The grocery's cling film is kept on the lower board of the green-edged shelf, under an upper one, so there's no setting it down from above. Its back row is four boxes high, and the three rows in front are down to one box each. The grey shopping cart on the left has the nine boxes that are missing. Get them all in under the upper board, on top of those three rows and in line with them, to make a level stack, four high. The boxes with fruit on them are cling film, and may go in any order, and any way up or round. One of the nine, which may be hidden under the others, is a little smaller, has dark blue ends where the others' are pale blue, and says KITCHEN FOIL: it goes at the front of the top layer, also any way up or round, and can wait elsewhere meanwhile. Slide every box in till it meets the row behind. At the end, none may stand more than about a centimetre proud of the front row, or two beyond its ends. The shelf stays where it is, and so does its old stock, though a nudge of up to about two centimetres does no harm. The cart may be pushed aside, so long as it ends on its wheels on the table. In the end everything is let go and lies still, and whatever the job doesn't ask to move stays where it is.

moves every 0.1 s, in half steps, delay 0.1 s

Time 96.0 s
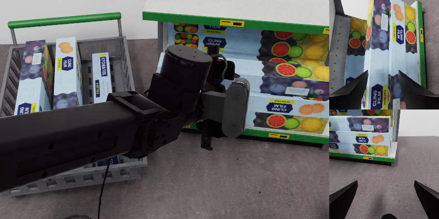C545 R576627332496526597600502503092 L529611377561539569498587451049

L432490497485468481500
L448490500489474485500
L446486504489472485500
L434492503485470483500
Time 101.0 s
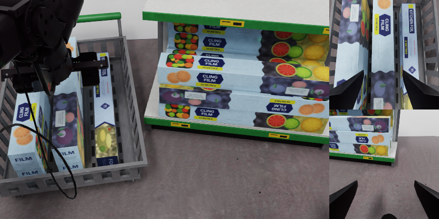C545 R576627332496526597600502503092 L452618385491586549598500517063

L500516524
L500520526
L498518522
L498514520
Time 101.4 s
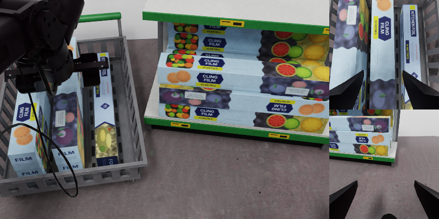C545 R576627332496526597600502503092 L451621388491586550598500517063

L499514518
L499514518
L501514518
L501510514
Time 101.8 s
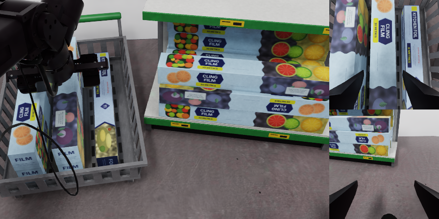C545 R576627332496526597600502503092 L451623390491586550598500517063

L501506510
L501504508
L501504508
L502504506
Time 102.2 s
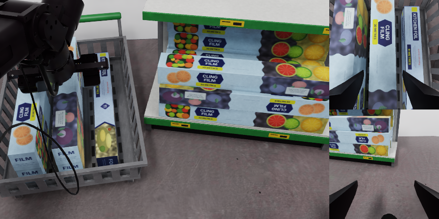C545 R576627332496526597600502503092 L451623391491586550598500517063

L502504506
L502504504
L502502504
hold
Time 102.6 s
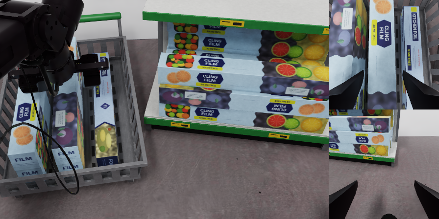C545 R576627332496526597600502503092 L451624392492586550599500517063

hold
hold
hold
L500500500500500500460
L500500500500500500460
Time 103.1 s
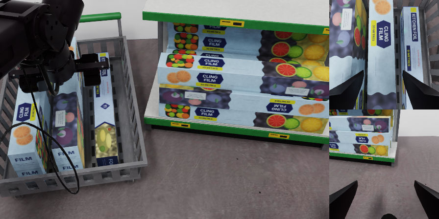C545 R576627332496526597600502503092 L451624392492586550599500516057

L500500500500500500460
L502500498500500500463
L502500498500500500464
L500500500500500500464
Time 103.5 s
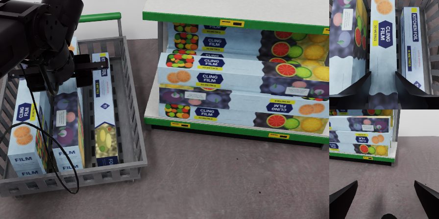C545 R576627332496526597600502503092 L451624392492586550599500517037

L500500500500500500464
hold
L500496500
L500488500
L500480500
L501460492
L501440488
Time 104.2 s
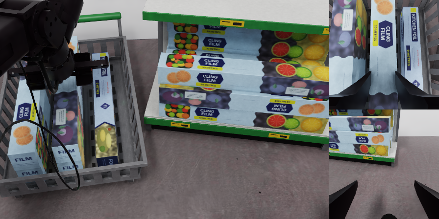C545 R576627332496526597600502503092 L451622391492587549599500516036

L502438480
L504444472
L502460474
L499464482
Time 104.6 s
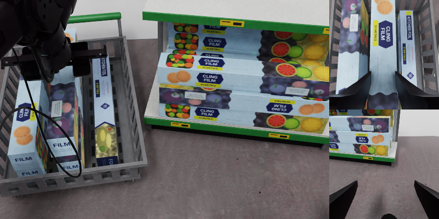C545 R576627332496526597600502503092 L452614387493587548599500515036

L495474492
L494480498
L496484500
L496486500
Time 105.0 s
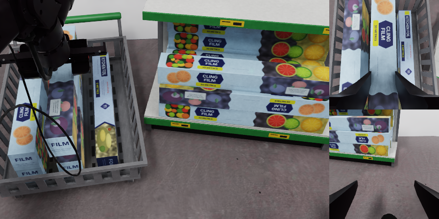C545 R576627332496526597600502503092 L452612386493587548599500516036

L496484502
L496484502
L496486502
L498490500
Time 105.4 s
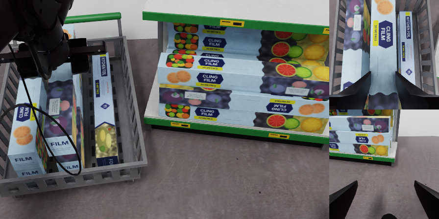C545 R576627332496526597600502503092 L452611386492587549599500516037

L500496500
hold
hold
hold
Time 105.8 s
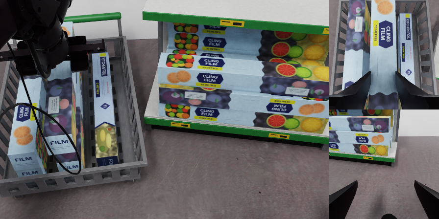C545 R576627332496526597600502503092 L452610386492586550599500517037

hold
L508496481506508506490
L517492459513516513490
L528484448519524517490
L530478454523526520490
L526482452524526522490
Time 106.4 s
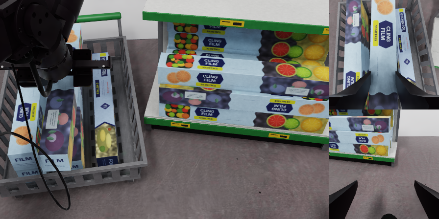C545 R576627332496526597600502503092 L455609378491582557600507507037

L524484448524528524490
L528484450524528524490
L530484454526530524490
L531486456526530524490
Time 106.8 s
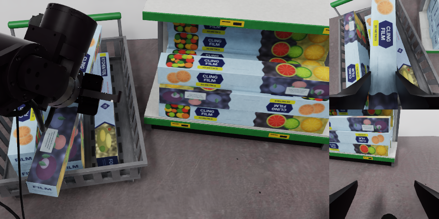C545 R576627332496526597600502503092 L460607367491571569597521491037

L533484458524530524490
L535482463524528524490
L537484465524528524490
L542486471526528524490
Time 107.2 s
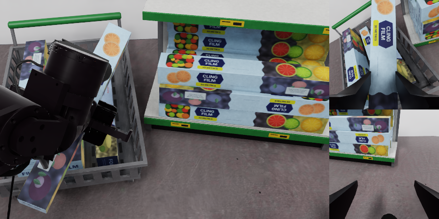C545 R576627332496526597600502503092 L467605357497558581589539476037

L546486477526530522490
L550486482524530522490
L551484484524530522490
L555484490524530524490
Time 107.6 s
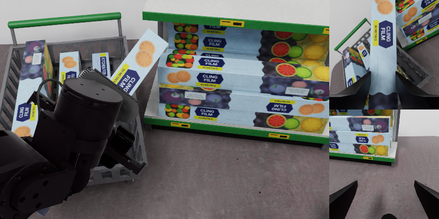C545 R576627332496526597600502503092 L477604352506546588576555466037

L557486494524530524490
L560488499526528522490
L566494501524530524490
L568496503524530524490
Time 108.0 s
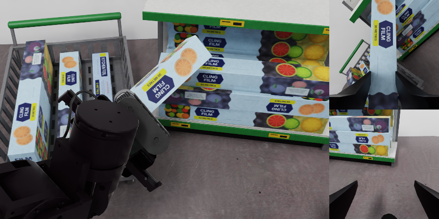C545 R576627332496526597600502503092 L486602351515536592562569463037

L570494505524532522490
L574498508522532522490
L575498510522534522490
L579500512524534524490
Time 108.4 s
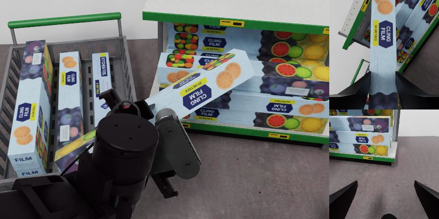C545 R576627332496526597600502503092 L499604352529527592541583463037

L581494516526534522490
L583494518527534520490
L583496518525534520490
L583500522525534520490
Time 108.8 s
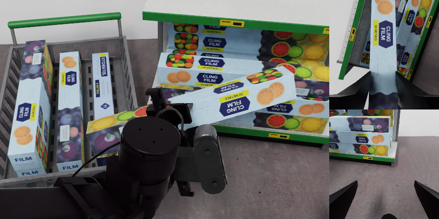C545 R576627332496526597600502503092 L513605356543520588521593469037

L582502524527532520490
L553500514519522514490
L548500522519520512490
L557500535521522512490
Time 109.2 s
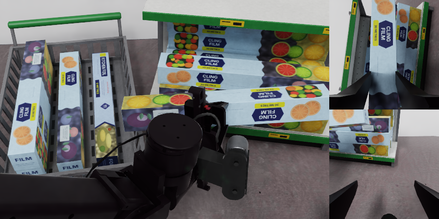C545 R576627332496526597600502503092 L525606359553516583506597478037

L552506528517522509490
L539510537517516507490
L534506555522512504490
L529506562522510502490
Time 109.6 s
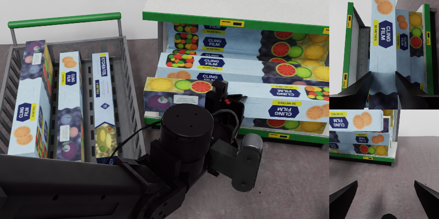C545 R576627332496526597600502503092 L533609368560510579499599488037

L521506566516508501490
L519498564510506499490
L514496547506506498490
L509502541
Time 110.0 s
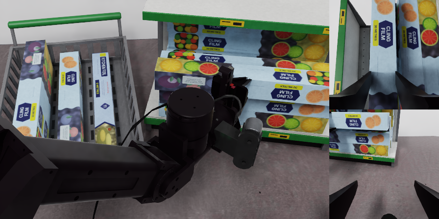C545 R576627332496526597600502503092 L536609379562505579498600495037

L509504539498504502490
L509504537
L508506531496502502490
L506508525
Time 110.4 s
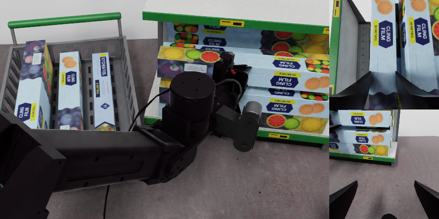C545 R576627332496526597600502503092 L537609385562506578498600494037

L505510516
L503506514480504502490
L503504516464504503490
L501510510454502504490
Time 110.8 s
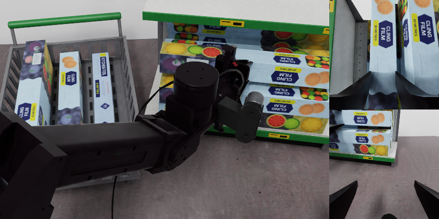C545 R576627332496526597600502503092 L538609389562515577496599484037

L498516500453502506490
L496520494458502505490
L497524492461502505490
L496520496476500502490
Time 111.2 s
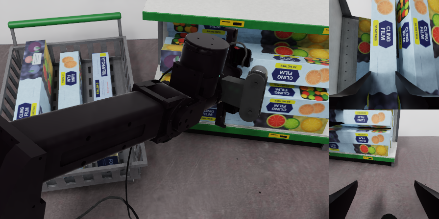C545 R576627332496526597600502503092 L538609389561535571493592461037

L498516498488502501490
L502514500494502500490
L502510502
L502510502
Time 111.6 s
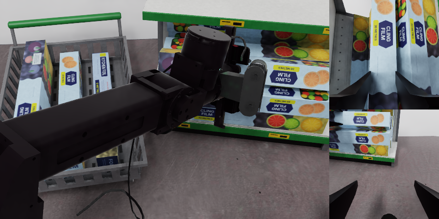C545 R576627332496526597600502503092 L537610389560539570493590457037

L502510502
L502508500
L502506500
L502506500
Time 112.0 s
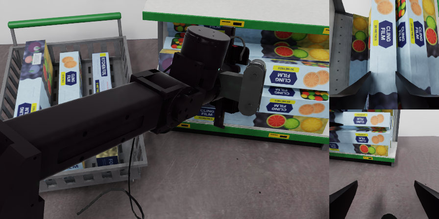C545 R576627332496526597600502503092 L537610389561539569493590456037

L502504500
L502504498
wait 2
L500500498500500500514
L500498500500500500514
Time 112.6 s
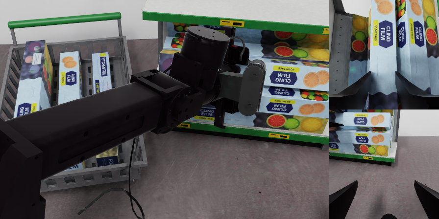C545 R576627332496526597600502503092 L537611389561539569493590456037

L500496498500500500512
L498496498
L497496492
L497496486
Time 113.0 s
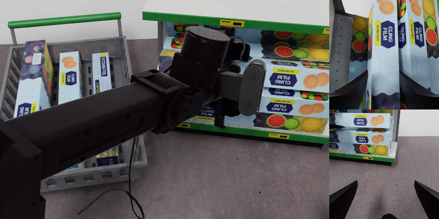C545 R576627332496526597600502503092 L537611389561539569493589456050

L495496482
L496490478
L489486465
L484484453
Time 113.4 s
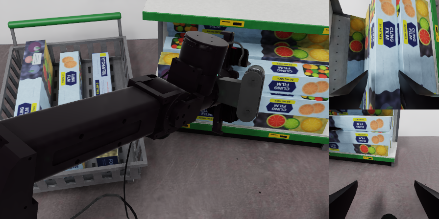C545 R576627332496526597600502503092 L536611385561540569492589455050

L461488455496490494500
L441490463491482489500
L449492480493484491500
L445492490491480489500
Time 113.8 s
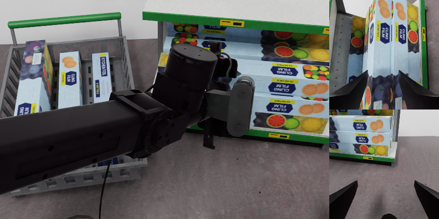C545 R576627332496526597600502503092 L530610377559540570497588453050

L431496491487474485500
L434496493487474487500
L432492497489474485500
L426498496485472483500
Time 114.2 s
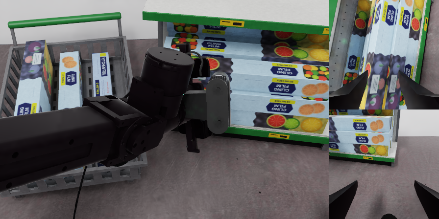C545 R576627332496526597600502503092 L517609375551541576512584447050

L438498497487476487500
L436496501487474485500
L426502498485472485500
L442504496487478489500
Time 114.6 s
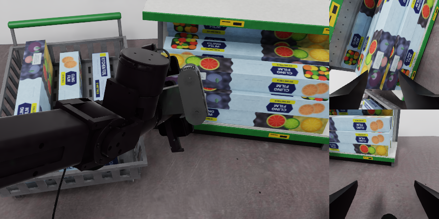C545 R576627332496526597600502503092 L507609376544542579526579444050

L436500499487474487500
L428502498483472485500
L442502496487478487500
L436502499487474487500
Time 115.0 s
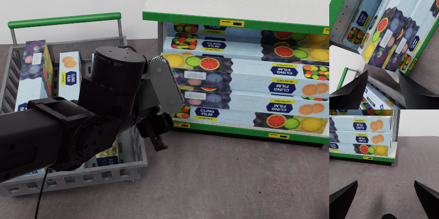C545 R576627332496526597600502503092 L493609376534545582543570443050

L428506498483470485500
L446502496487478489500
L438502499485474487500
L430506497483470485500
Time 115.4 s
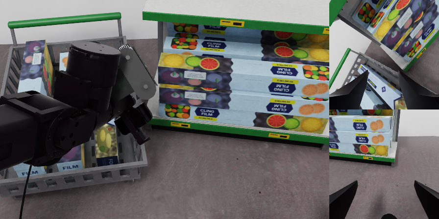C545 R576627332496526597600502503092 L484609377527549583555563445050

L446504496487478489500
L442502498487476489500
L434504497483472485500
L422500498481466481500
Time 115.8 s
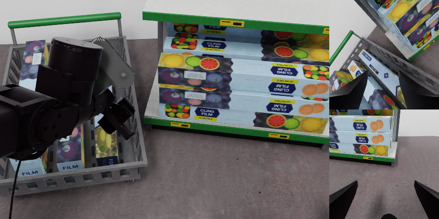C545 R576627332496526597600502503092 L474611377518555581568553449050

L420496500482464479500
L428498498480464478500
L430500497479464480500
L436502497479464480500
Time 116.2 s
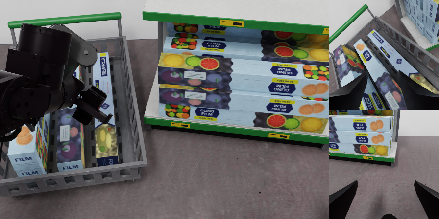C545 R576627332496526597600502503092 L459611378508562578584538461050

L440508495479464480500
L444508496477464480500
L446506494477464480500
L466506493485478487500
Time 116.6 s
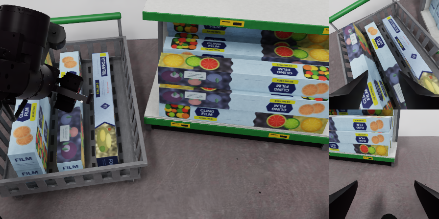C545 R576627332496526597600502503092 L447611378499572569596521480050

L471506492485478487500
L470504494485474487500
L474502494487478489500
L475504492487478491500
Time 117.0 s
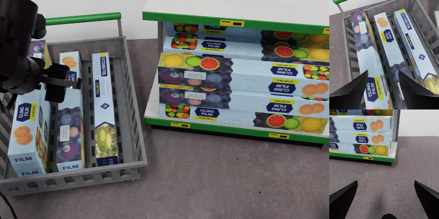C545 R576627332496526597600502503092 L443611378497577564599512491050

L476504494487478491500
L478504494487480489500
L483504493490484493500
L485504491490484493500
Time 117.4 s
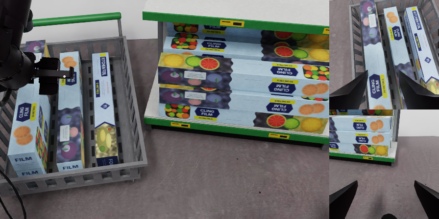C545 R576627332496526597600502503092 L440612378494581558600506502050

L483502493489482491500
L480502494487480491500
L483504493489482493500
L491504489492490495500
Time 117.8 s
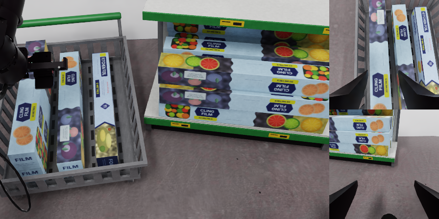C545 R576627332496526597600502503092 L437612378493585553599500513050

L495502492496496500500
L496498494
L496498494
L496500494
L496500496
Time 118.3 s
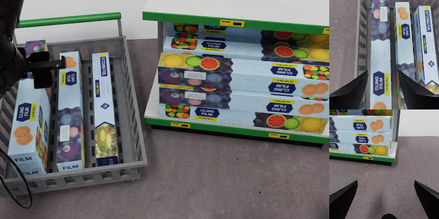C545 R576627332496526597600502503092 L437612378493586551599499515050

L496498496
L496498498
hold
hold
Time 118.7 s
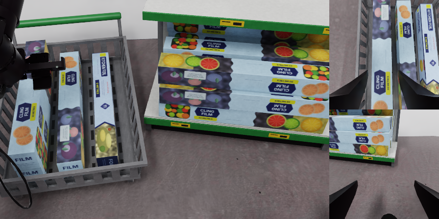C545 R576627332496526597600502503092 L436612377492586550599500516050

hold
hold
L497516518500500500514
L494532532500500500514
L491540537500500500509
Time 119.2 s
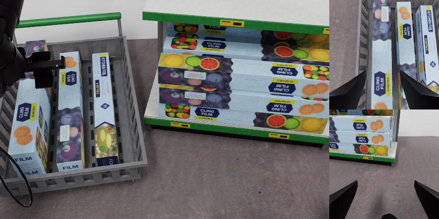C545 R576627332496526597600502503092 L436614380492586550599500516062

L494528526
L498516524
L500516524
L498522522
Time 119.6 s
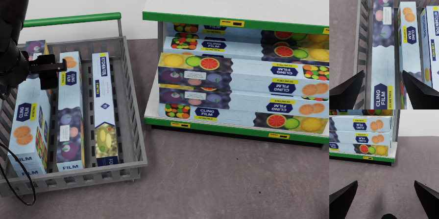C545 R576627332496526597600502503092 L435618383491586550599500517064

L499520518
L499516516
L499514516
L499516516
